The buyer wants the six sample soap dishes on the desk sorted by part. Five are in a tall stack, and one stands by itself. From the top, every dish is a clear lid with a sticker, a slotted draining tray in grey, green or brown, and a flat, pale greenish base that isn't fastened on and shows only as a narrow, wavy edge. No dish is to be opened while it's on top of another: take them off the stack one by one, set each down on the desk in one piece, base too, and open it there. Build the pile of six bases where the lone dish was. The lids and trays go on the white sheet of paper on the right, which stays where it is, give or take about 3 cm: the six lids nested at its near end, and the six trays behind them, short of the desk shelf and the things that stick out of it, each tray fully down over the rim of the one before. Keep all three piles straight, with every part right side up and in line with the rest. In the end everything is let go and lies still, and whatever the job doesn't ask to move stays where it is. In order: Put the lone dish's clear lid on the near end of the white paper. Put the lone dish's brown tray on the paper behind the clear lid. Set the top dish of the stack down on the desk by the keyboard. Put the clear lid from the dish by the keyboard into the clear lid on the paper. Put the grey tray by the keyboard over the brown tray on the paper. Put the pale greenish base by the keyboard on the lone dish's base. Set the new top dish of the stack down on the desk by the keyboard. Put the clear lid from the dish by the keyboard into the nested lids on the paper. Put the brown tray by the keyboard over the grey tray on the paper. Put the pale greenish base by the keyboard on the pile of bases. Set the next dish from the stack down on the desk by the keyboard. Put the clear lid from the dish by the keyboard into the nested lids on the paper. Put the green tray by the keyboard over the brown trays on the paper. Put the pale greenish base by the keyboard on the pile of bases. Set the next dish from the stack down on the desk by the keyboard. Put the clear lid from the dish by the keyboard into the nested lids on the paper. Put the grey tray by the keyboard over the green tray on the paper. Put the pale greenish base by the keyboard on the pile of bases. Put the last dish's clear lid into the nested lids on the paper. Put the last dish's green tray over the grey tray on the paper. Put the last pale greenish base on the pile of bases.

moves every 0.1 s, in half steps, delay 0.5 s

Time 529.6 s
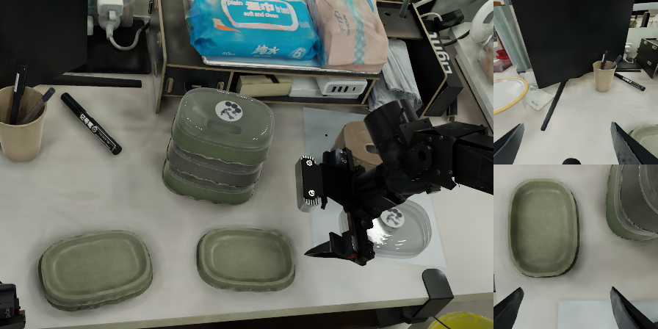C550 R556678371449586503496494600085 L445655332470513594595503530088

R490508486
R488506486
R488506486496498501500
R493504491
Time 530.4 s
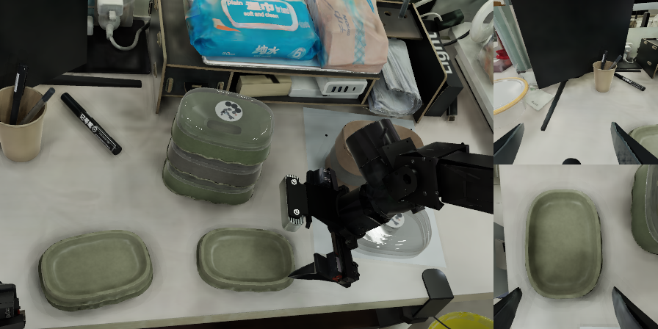C550 R551682365446584499495498600087 L445655332470513594595503530088

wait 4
R500518498
R500534498
R494536499500498500500
R487524502
R482510501
R482502501
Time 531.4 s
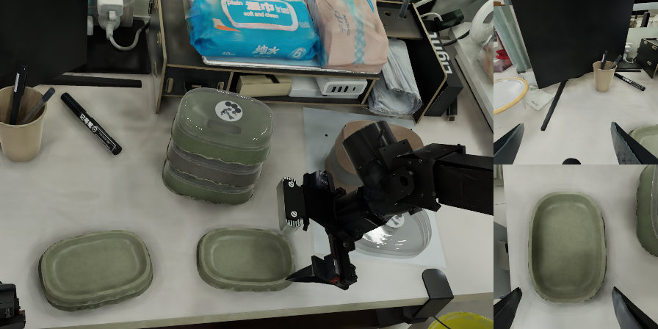C550 R550683364446584498494499600087 L445655332470513594595503530088

R487500502
R497500506
R501502504502500500487
R501500504502500500487
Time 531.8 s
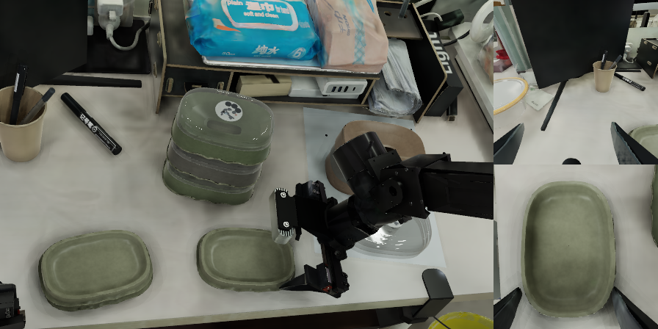C550 R549688363446584496493500600087 L445655332470513594595503530088

R501500504502500500492
R501500504502500500493
R501500504502500500493
R502500502502500500494
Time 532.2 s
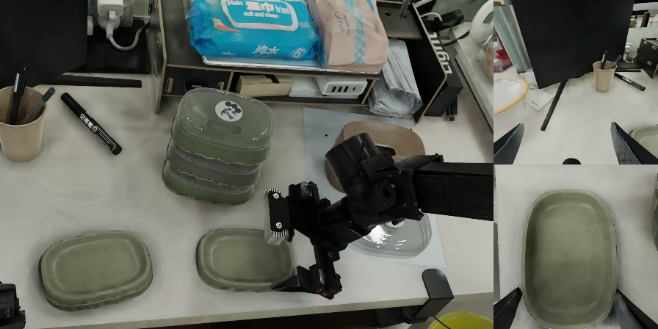C550 R547688363446584496493500600085 L445655332470513594595503530088

R502492500500500498504
R500484500500500498490
R489466496500498500490
R473452489502496500504
R453452480500492500500
